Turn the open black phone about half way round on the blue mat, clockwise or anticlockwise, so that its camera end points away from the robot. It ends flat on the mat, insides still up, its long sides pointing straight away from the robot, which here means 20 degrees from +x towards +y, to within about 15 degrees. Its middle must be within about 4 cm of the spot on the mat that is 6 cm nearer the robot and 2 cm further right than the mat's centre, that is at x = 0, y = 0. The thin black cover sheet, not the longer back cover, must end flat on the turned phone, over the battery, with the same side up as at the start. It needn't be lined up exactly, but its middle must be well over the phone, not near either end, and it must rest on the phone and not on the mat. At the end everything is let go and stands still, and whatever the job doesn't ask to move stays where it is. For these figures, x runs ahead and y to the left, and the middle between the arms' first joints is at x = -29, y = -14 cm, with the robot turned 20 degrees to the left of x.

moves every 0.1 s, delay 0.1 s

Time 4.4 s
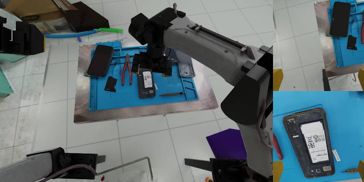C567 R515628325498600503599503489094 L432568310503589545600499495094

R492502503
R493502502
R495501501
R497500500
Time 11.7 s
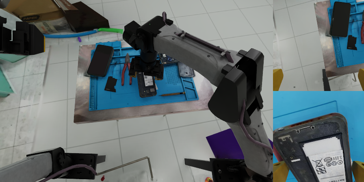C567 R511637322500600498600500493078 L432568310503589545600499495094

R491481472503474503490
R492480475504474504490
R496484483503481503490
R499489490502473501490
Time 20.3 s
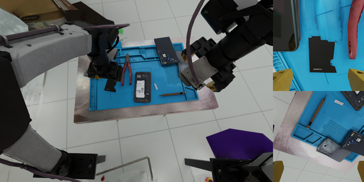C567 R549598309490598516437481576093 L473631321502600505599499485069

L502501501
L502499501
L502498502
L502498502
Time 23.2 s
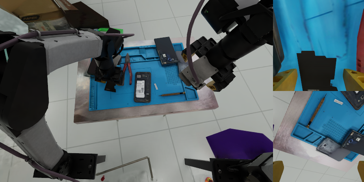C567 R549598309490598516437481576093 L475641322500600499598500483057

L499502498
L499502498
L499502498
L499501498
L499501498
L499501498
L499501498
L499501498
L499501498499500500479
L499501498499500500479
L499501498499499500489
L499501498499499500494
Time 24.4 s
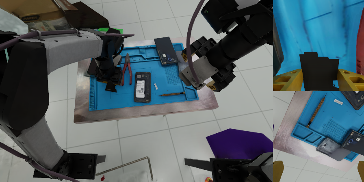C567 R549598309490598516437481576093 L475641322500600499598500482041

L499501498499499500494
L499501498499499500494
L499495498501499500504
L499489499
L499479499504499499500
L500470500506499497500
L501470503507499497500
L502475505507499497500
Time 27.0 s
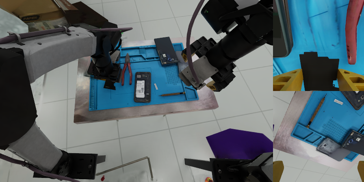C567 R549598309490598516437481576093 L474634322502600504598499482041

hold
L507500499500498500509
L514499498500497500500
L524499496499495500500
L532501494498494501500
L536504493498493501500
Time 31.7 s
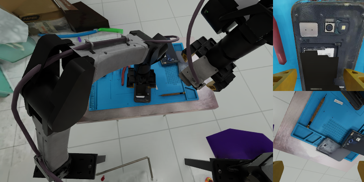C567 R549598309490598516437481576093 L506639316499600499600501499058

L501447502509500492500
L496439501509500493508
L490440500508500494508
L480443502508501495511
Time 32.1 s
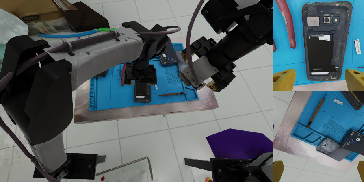C567 R549598309490598516437481576093 L505626314503600503600497499065

L472441504509502495508
L462441505510502496511
L457445503510503496508
L453451500509503497511
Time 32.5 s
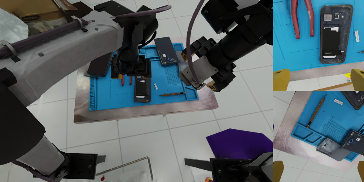C567 R549598309490598516437481576093 L495610315507599509600493499079

L449458497507504499508
L455467496506504500511
L463473496507505500508
L477483495505505500500
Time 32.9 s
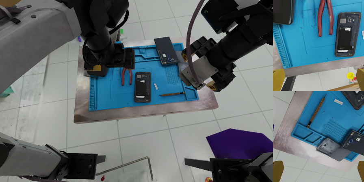C567 R549598309490598516437481576093 L481599315508599515600492498093

L486489495503504500500
L493494496502503500500
L494495496
L494495496
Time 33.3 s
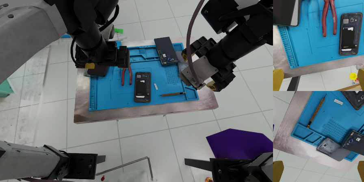C567 R549598309490598516437481576093 L479597314508598516600492496093

L494494496
L495495497
L497496498
L499498499
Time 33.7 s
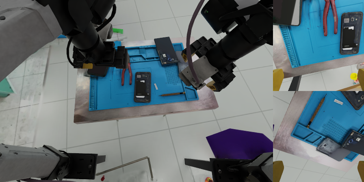C567 R549598309490598516437481576093 L477596314509598517600492495093

hold
hold
hold
hold
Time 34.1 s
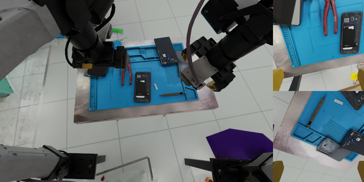C567 R549598309490598516437481576093 L477596313509598517600492495093

hold
hold
hold
hold
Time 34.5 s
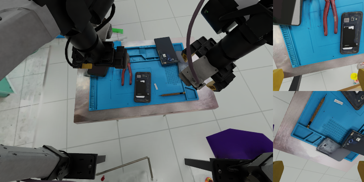C567 R549598309490598516437481576093 L477596313509598517600492495093

hold
hold
hold
hold
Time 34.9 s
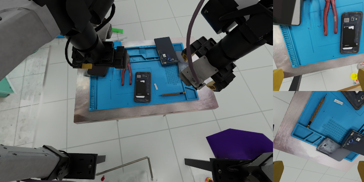C567 R549598309490598516437481576093 L477596313509598517600492495093

done
